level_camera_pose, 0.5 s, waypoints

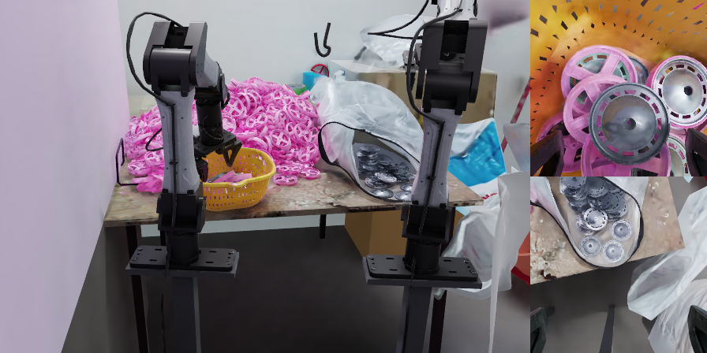R 369 247 1122, 4 90 44, 100 -1 -8, 98. L -120 476 1195, 4 97 25, 71 -21 67, 82. Camera 554, 0 38 92, 100 -1 0
R592562530504590544600499492098 L470619549504597525571479567082

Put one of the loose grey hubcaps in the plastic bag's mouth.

L471623551505596526569478569082
